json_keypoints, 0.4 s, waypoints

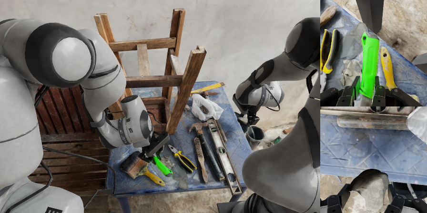R 503 -494 78, 0 1 -100, 99 10 0, 68. L 296 14 96, -24 -25 -94, -65 76 -4, 29. Camera -138 22 922, 68 -5 -73, -8 -100 -1
{"right": {"points": [503.4, -495.4, 198.4, 459.6, -498.3, 78.4, 546.9, -489.2, 78.4]}, "left": {"points": [325.1, 44.0, 209.0, 280.4, 32.8, 95.5, 312.3, -4.5, 97.2]}}

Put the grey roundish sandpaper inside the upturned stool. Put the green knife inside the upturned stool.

{"right": {"points": [503.8, -495.1, 197.1, 479.7, -495.4, 77.1, 527.6, -490.3, 77.1]}, "left": {"points": [350.4, 53.1, 226.7, 331.3, 30.3, 110.0, 349.0, 21.1, 110.7]}}
